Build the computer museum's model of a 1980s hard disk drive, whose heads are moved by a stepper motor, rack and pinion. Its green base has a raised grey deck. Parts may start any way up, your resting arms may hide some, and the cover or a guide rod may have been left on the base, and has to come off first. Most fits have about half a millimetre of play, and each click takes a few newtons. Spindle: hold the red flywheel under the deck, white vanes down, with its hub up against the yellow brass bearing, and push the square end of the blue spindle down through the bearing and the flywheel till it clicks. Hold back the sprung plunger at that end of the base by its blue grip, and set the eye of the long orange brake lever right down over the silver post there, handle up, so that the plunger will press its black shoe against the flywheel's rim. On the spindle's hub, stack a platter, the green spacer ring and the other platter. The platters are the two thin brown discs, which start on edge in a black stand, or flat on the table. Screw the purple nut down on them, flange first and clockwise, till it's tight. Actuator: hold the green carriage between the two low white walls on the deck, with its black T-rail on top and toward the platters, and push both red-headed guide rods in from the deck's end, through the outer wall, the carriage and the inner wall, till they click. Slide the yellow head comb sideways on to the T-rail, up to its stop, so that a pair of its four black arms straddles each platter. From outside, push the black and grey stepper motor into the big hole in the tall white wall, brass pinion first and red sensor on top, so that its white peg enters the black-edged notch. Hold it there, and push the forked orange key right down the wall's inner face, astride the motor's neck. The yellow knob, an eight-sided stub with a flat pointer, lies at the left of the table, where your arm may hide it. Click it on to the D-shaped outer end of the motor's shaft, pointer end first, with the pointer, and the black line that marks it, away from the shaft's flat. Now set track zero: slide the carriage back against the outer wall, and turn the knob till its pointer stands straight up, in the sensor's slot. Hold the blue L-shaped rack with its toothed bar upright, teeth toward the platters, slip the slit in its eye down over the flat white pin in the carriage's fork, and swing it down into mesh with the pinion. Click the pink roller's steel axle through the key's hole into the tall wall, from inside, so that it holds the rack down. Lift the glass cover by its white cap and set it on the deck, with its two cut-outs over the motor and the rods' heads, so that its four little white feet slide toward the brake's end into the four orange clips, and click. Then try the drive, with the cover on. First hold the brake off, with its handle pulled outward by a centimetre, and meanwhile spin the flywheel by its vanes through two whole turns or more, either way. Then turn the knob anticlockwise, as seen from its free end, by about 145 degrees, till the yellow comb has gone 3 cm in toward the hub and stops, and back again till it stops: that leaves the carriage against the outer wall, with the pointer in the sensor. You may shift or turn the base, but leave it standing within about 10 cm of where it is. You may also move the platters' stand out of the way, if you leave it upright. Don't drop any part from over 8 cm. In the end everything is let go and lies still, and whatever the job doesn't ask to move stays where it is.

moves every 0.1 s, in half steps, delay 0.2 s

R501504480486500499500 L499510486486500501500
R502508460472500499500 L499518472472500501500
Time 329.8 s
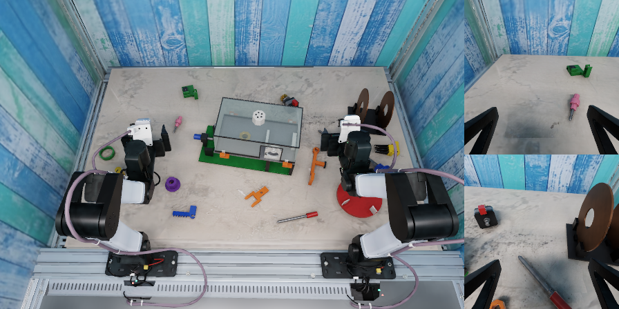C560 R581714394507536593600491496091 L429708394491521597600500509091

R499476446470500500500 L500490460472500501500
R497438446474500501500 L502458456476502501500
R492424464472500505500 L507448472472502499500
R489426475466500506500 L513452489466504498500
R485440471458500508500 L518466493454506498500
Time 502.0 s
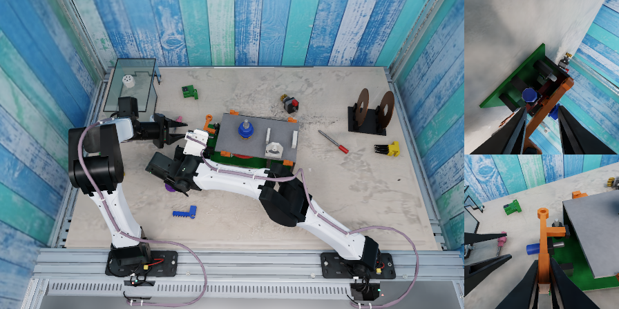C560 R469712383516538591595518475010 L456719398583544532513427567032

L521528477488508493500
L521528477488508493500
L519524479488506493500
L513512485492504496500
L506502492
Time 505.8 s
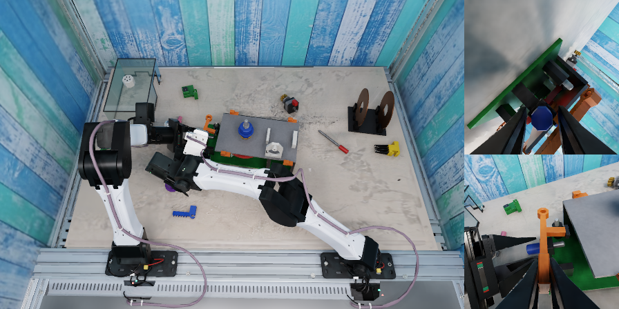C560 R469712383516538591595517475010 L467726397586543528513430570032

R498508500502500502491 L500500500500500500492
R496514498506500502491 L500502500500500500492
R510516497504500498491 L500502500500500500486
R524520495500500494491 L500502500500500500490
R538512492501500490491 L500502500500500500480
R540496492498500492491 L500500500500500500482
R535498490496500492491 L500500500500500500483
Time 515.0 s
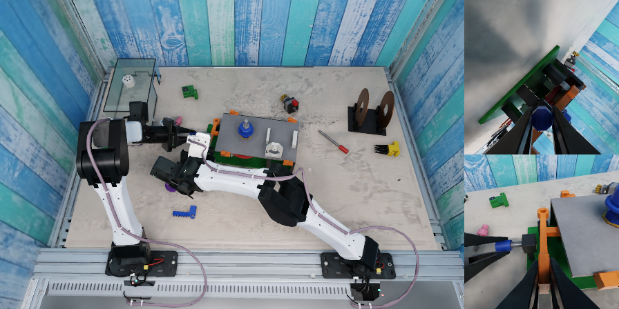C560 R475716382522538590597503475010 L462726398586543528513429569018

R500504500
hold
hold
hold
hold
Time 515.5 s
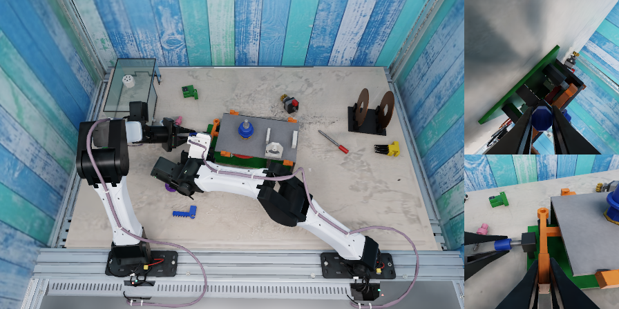C560 R475717382522538590597504475010 L462726398586543528513429569018

R500506498
R498512498496498500491
R498508498498498500491
R498500500500500500491
hold
R498496500
R498496500
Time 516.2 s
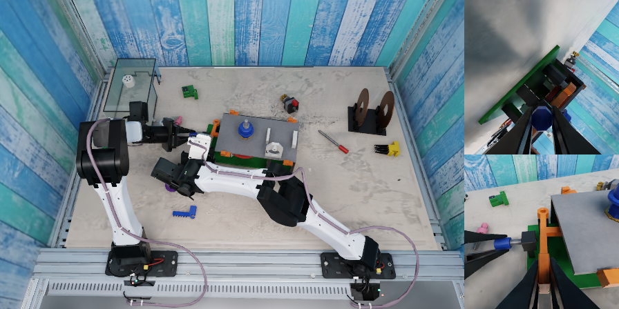C560 R474717382522538590597504475010 L462726398586543528513429569018

R498496500
R498496500
R498496500
R498496500
R498496500
R498496500
R500496500
R500496500
R498496500
R498496500
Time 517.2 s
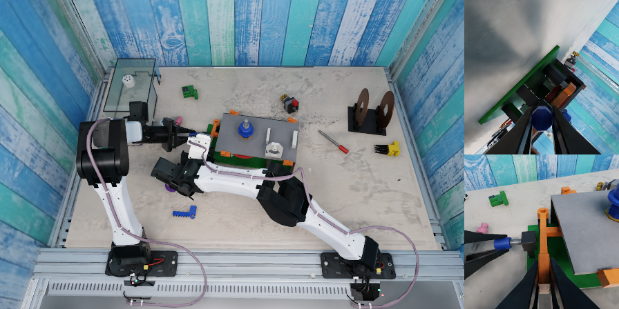C560 R474717382522538590597504475010 L462726398586543528513429569018

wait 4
R500504500498498500491
R500510500496498498491
R500514500494498498491
R500518500492498498491
R500520500492498498491
R500520502492500498491
R500516502494500498491
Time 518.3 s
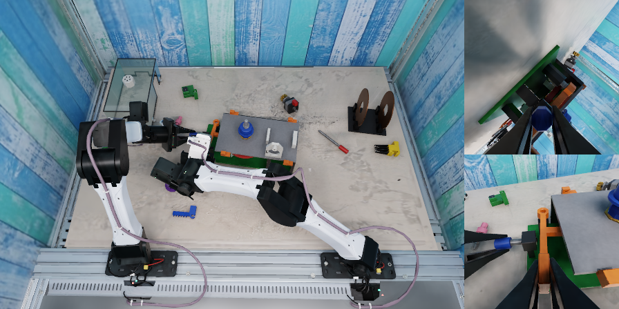C560 R474717382522539590597503475010 L462726398586543528513429569018

R500514502494500498491
R500510500
R500508500
R500506500
R500508500
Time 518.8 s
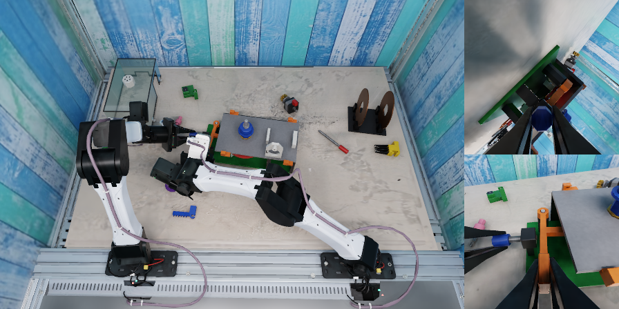C560 R474719382523540589597502475010 L462726398586543528513429569018

R500508500
R500506500
R500506500
R500504500
R500504500
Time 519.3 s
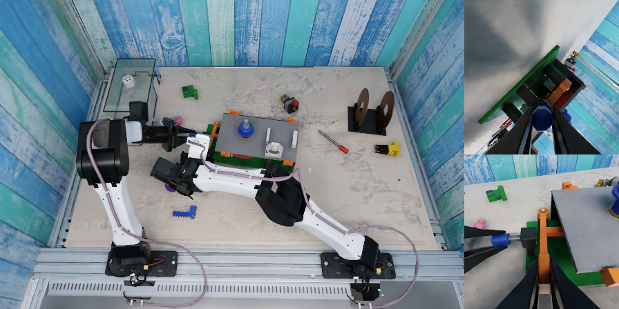C560 R474719382523540589597501475010 L462726398586543528513429569018

R500504500
R500504500
R500504500
R500504500
R500504500
R500504500
R500504500
R500504500
R500504500
R500504500
R500504500
hold
R500504500
hold
R496502502500494504491
R490500503500490506491
R496500502500488506491 L504500500
R496494504498488508491 L510500503498498500490
R506496500494488504491 L514500499
R512500499494490502491 L518500495
R510500499494492502491 L516500497
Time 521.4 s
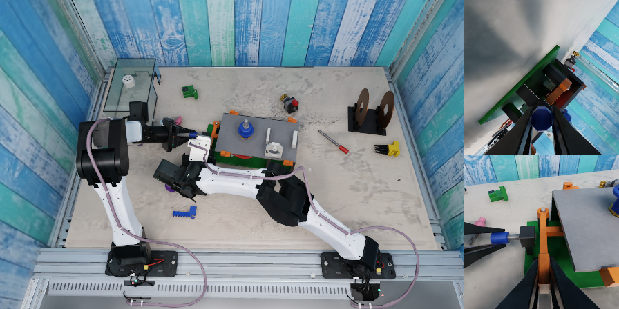C560 R475720381520538590597501477010 L462726398586543528513429569018

R508498500494494500491 L512500497
R506498500492494500514 L508500498496498502527
R506498500492494500512 L508502498496496502527
R508498500494496500510 L508500498494496502522
R504478500 L510494501492496498500
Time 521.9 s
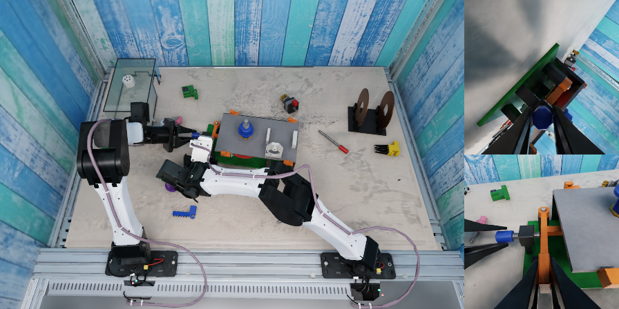C560 R476722381518540590598501480016 L463727398586543528514427567032

R498464498508500502500 L510486505492496496500
R498462500508500504500 L510484505492496494500
R500456496508502504500 L504484498492498494500
R502458492508502502500 L496484492492500496500
R502460494508504502500 L496484492494500496500
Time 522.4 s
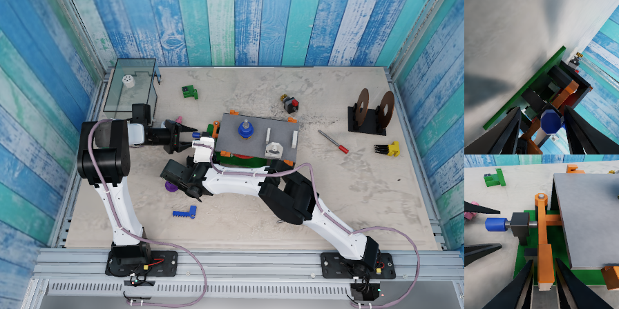C560 R477725381517545588598498482021 L463728397585544528515429569043

R501448490510504505500 L484478493496500496500
R497438486510504507500 L474470497500498496500
R497440488512504507500 L478468495
R498446494512504505500 L480468499
R498462496510504505500 L488468499
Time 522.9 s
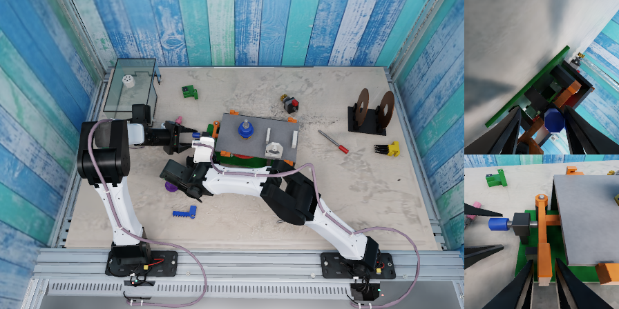C560 R477723380516545588599499483021 L463729397585545527514430570043

R500474498508504502500 L492470498
R500476498508504500500 L492470500
R500476496508504500500 L492470500
R498478498506504502500 L494472502
R496482498 L498478502
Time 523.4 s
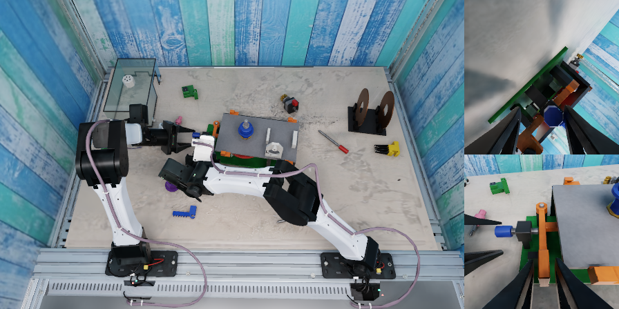C560 R477719380516544589598500482021 L461728396585545528514430570043

R498488500 L502488502
L502496500
hold
hold
hold
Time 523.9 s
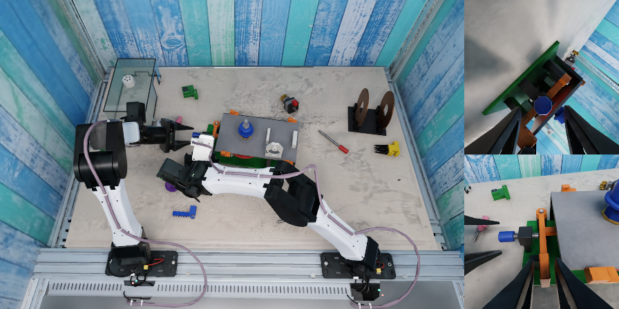C560 R476717379517542589598502481021 L461725396586543528513429569043

hold
R503476490 L489498489498502500500
R507452480498500500500 L479494477496504500500
R526434493496502502500 L473490481
R542424508494504504500 L475486487498500500500
R559430523490504503500 L480484495502500500500
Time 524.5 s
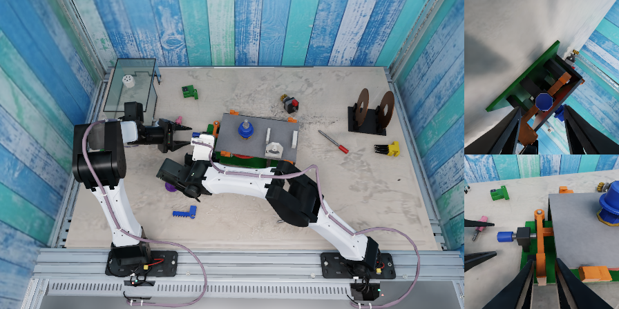C560 R477714378517542589598501481021 L459724396586543528513429570043

R551462521488504499500 L486486495
R561484527484502495500 L494492496
R565500523480500491500 L498496494
R573496524478498491500 L502498494
R557496519482498493500 L502498494
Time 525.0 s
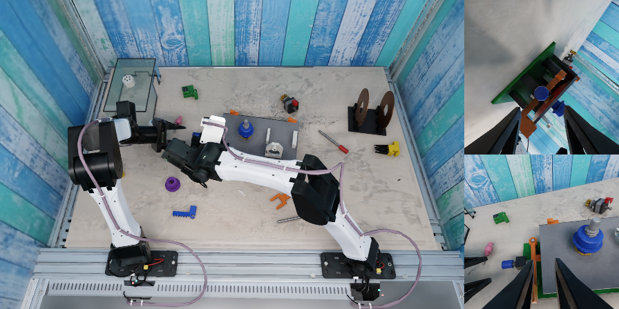C560 R485696381518542589597508477021 L455722395586543528513429569043

R559490517482496495500 L502498496
R559494513482496495500 L502498496
R569494514480496495500 L502498496
R557500515482496495500
R561508517482496497500
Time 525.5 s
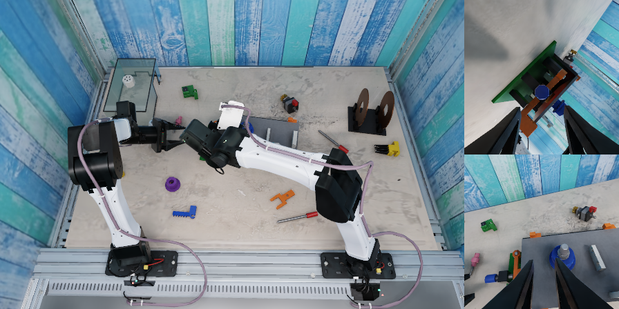C560 R497688385520547586596507474021 L455722395586543528513429569043

R565522521480494497500
R575528528480494499500 L500504498
R549524525484494501500 L500502498
R536534532488492505500
R528552539490490507500
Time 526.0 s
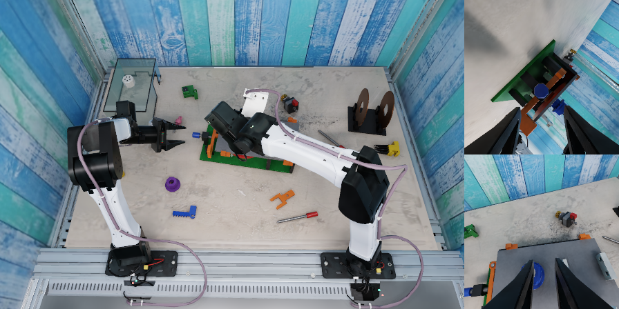C560 R514684390523552582595504470021 L455721395586543528513429569043

R537570550488490509500
R530560548491492510500
R530550548495490512500
R528546545497488514500
R538548548497486514500
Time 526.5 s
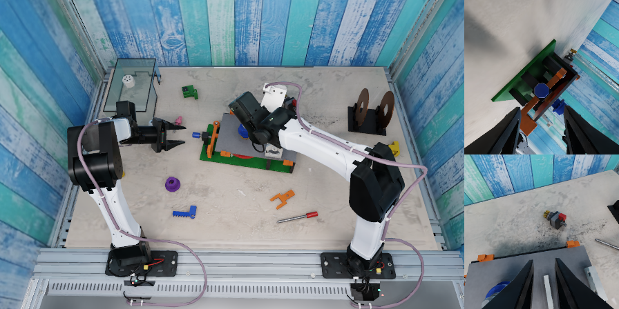C560 R525691396524557578595504468021 L455721395586543528513429569043

R530540546499488514500
R532540542501486512500
R534538540505484512500
R544542540505484512500
R536530538505486512500
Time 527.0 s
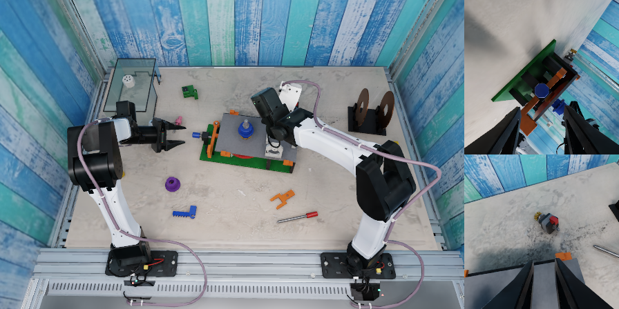C560 R536698402522560577595506469021 L455721395586543528513429569043

R536524536509486512500
R536524532511482513500
R550528531513482511500
R541520530511484511500
R539514526516482509500
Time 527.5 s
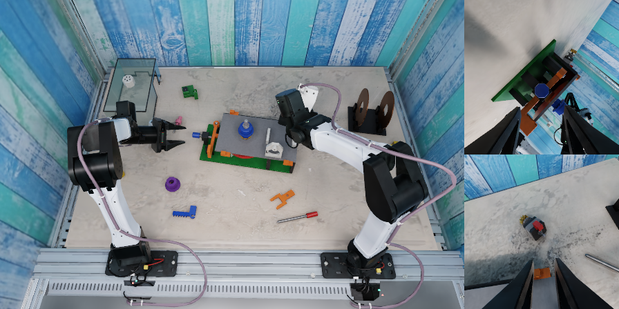C560 R549705406519560578595509469021 L455721395586543528513429569043

R541510522518480507500
R555514517520480505500
R545508518518482505500
R541504514522480503500
R542498508526478501500
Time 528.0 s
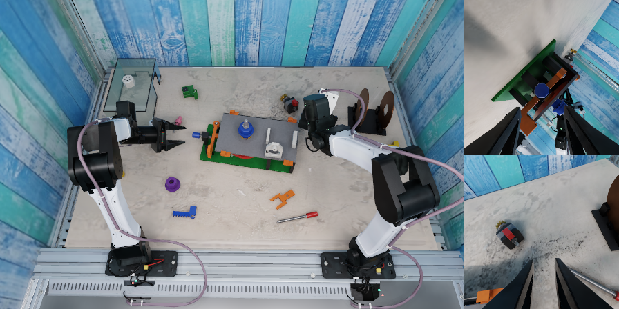C560 R565710408518557580595511470021 L455721395586543528513429569043

R556498501526480499500
R544492504524482501500
R540486502528480497500
R540486496530478494500
R555492485530478492500
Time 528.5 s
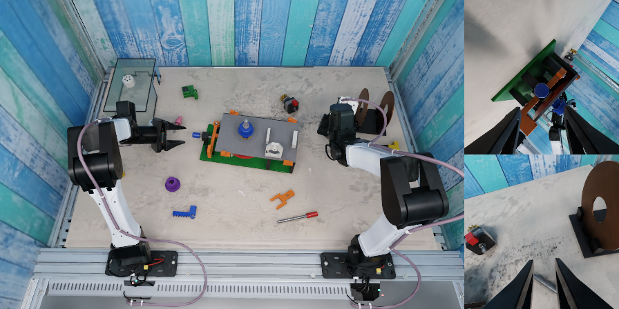C560 R579714406518552583595511472021 L455721395586543528513429569043

R540486492528480491500
R533476490533478490500
R527468487535478486500
R529472481533478486500
R527470483531482486500
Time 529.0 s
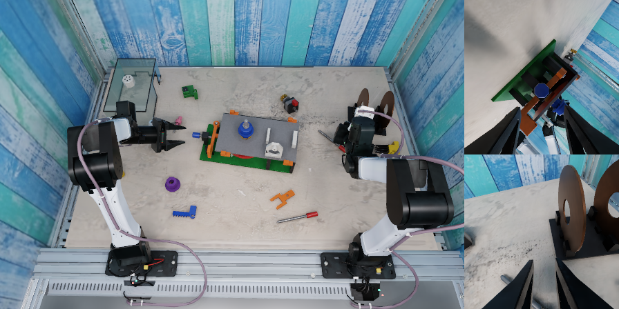C560 R592716401519544588596508475021 L455721395586543528513429569043

R514466491529480485500
R500468496525480487500
R498474506523480489500
R495480512518482491500
R495490516516484493500
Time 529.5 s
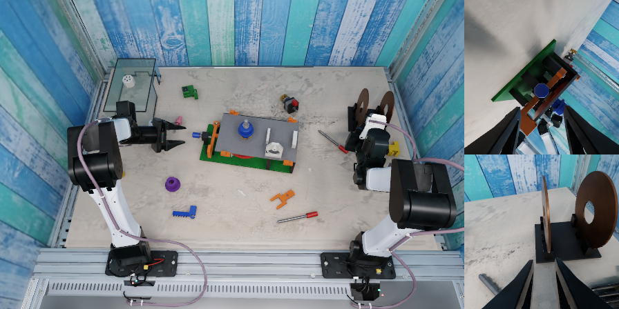C560 R599715397520535591597504477021 L455721395586543528513429569043

R495502516512484495500
R497508518510486495500
R499502520512486493500
R497496520512486493500
R495490520512486495500
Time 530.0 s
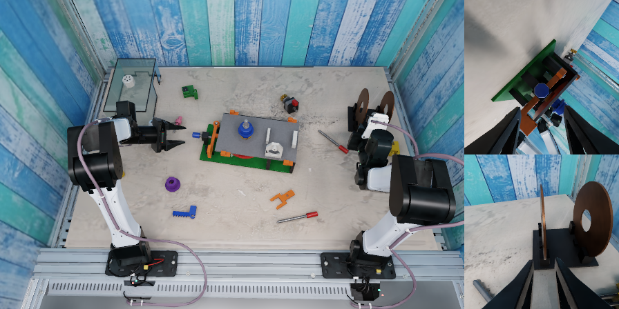C560 R601715398520531593598502479021 L455721395586543528513429569043

R491486518512486495500
R489486515512486497500
R489490513512486497500
R489492513510486497500
R489490511510488497500
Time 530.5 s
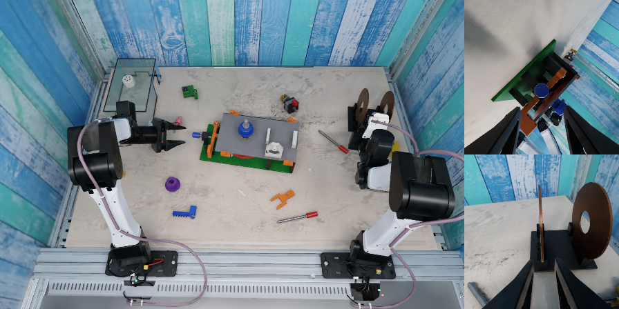C560 R602715399519530593598501479021 L455721395586543528513429569043

R490484509510490499500
R494482508510494499500
R498488506506498500500
R500496502
hold
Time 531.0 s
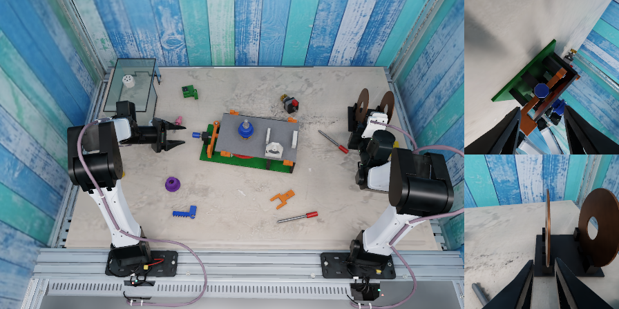C560 R601714401514526595599501485021 L455721395586543528513429569043

hold
R500504498
hold
R500504498
hold
R500504498
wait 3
R500504498
hold
R502504498
R502504498
hold
R506504498500500498500
R514506499
R513510513
R515512525
R508504530
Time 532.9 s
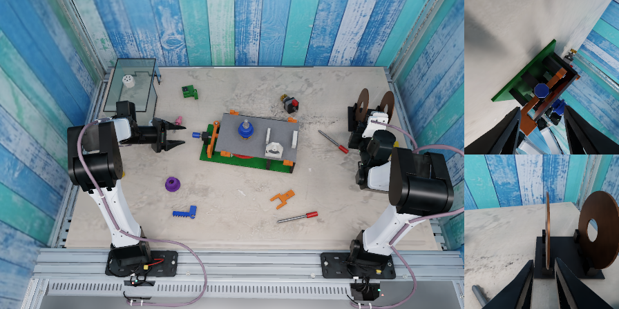C560 R602714401515526595599501485021 L455721395586543528513429569043

R506494530504498496500
R507490526
R505494524
R505500522
R503504518
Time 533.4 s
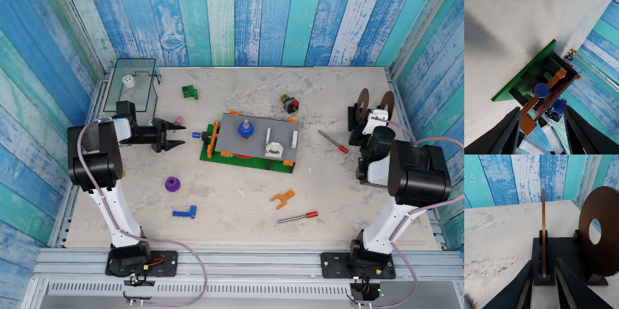C560 R603716405515527595599501484021 L455721395586543528513429569043

R503502518
R503502518
R501502514
R501502510
R500500506
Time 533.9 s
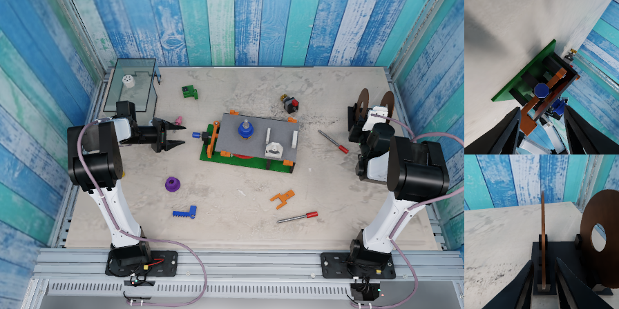C560 R604717409515526595599501484021 L455721395586543528513429569043

R500500504
R500500504
R500500504
R500500504
hold
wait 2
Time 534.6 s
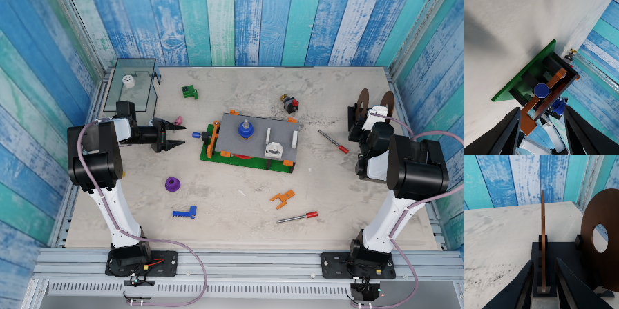C560 R604717409515527595599500484021 L455721395586543528513429569043

hold
R500496502
R500496502
hold
hold
hold
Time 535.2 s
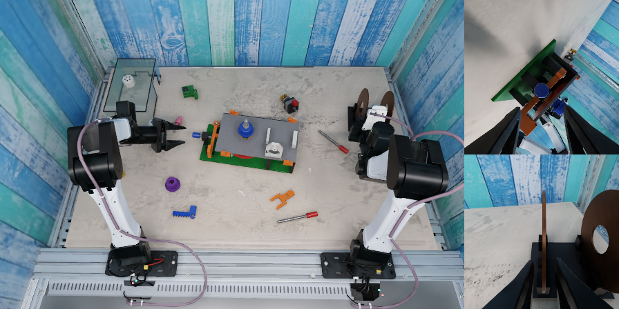C560 R604717409515527595599500485021 L455721395586543528513429569043

R500498500502500500479
R500498500502500500479
R500498500502500500493
hold
hold
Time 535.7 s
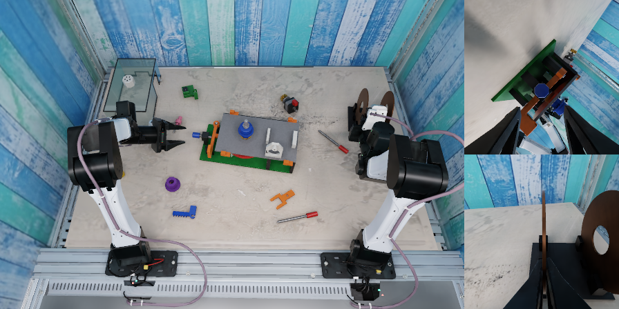C560 R604717410515526595599500485003 L455721395586543528513429569043

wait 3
R500484498
R500468500
R500452500
R500438498
R500424500
R500418502
R500422502
R500428500
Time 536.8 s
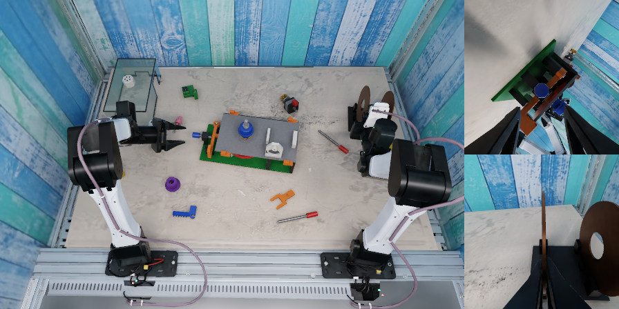C560 R604712409514527595599500485003 L455721395586543528513429569043

R494418500500502502498
R490406501502502504498
R464406506505502514498
R440418507509504522498
R417436508508504530498
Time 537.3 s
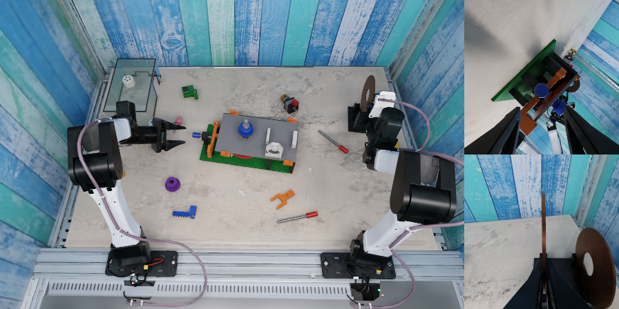C560 R604700411514526595599500485003 L455721395586543528513429569043

R414448504510506537498
R422442502512510539498
R432434499516514539498
R430428498518514539498
R428426494520514541498
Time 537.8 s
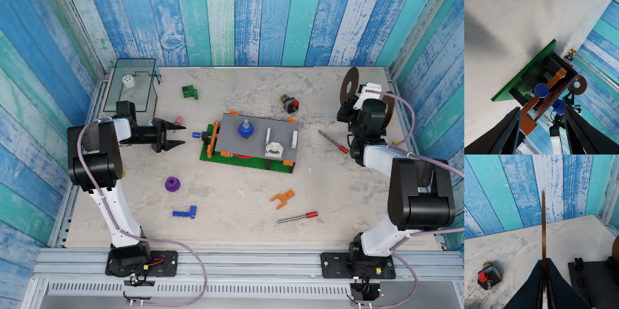C560 R586695413507526596598518488003 L455721395586543528513429569043

R434428495520514539498
R434428491520512541498
R434426489520514543498
R439426487520512541498
R435424483520512543498
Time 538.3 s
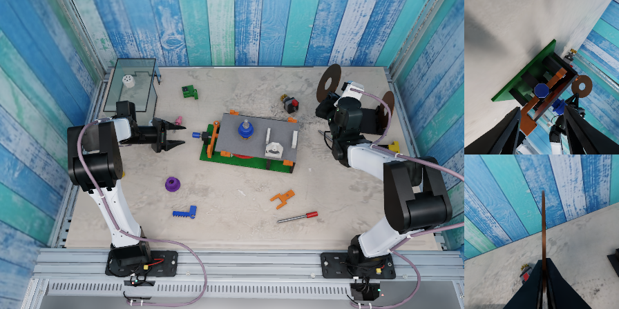C560 R569692413503523597592538488003 L455721395586543528513429569044

R435426481520512545498
R443428479520512543498
R441426475520512543498
R441426473520512547498
R447428473520512543498
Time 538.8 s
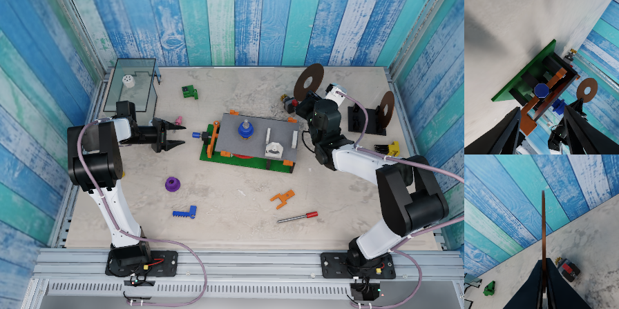C560 R553688411499519598581558490003 L455721395586543528513429569044

R444426469520510547498
R444430467518510549498
R451434469516510545498
R448434463516510547498
R448438459514510549498
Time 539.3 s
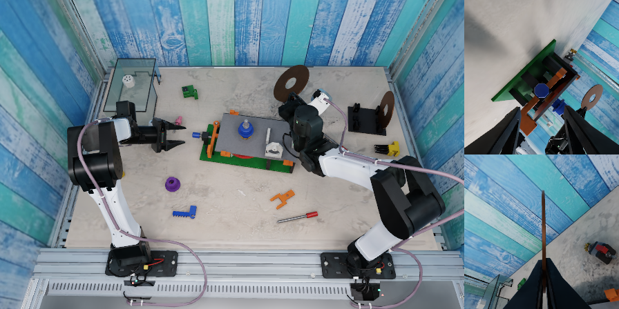C560 R538683406495514599566575493003 L455721395586543528513429569044

R456444462512510545498
R454452458510508547498
R452462455509508551498
R460468460508508544498
R456488458508506544498
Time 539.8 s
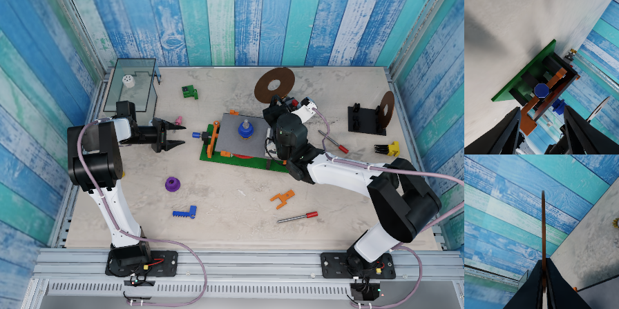C560 R526679399492508599547588497003 L455721395586543528513429569044

R458510458504508542498
R460522458504506540498
R461534450502506542498
R467542444500506542498
R484534457498508532498
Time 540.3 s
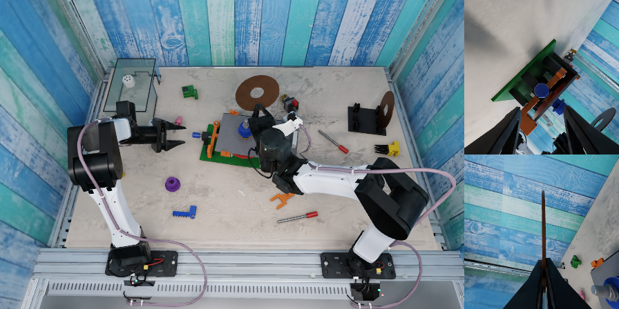C560 R513679391488502599524597501003 L455721395586543528513429569044

R490540459499506528498
R494544464499506528498
R496560468499506522498
R495570472497506514498
R505548480497506510498
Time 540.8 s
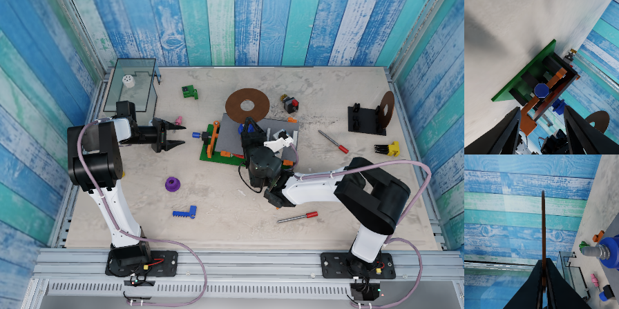C560 R507686384488499599505600501003 L455721395586543528513429569044

R513540487500506508498
R513540489498506506498
R513552489496506500498
R511564489492504494498
R511576489489504489498
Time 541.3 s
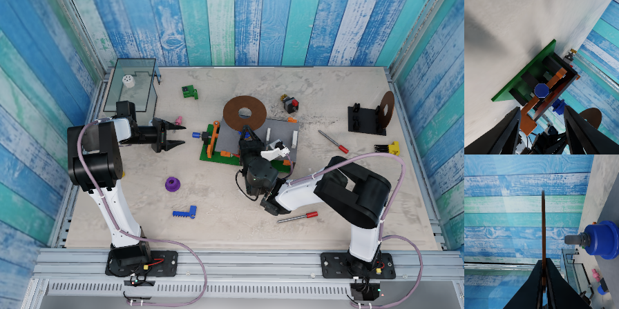C560 R506691382489495599496600505003 L455721395586543528513429569044

R509586488485502487498
R507594488483502485498
R507602490479500483498
R507610490477500483498
R505616490475500481498
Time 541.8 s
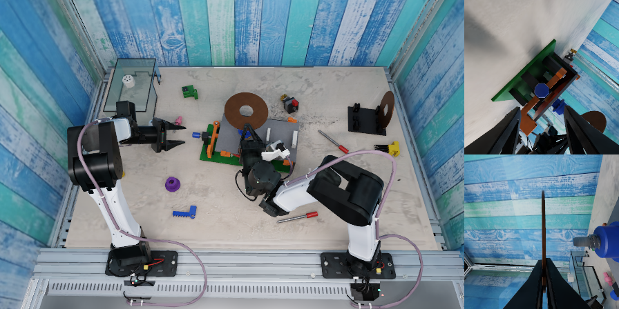C560 R506689382491488599491599511003 L455721395586543528513429569044

R505618490475500479498
R505620490473500479498
R504620492471500478498
R504620492469500476498
R504622492469500476498
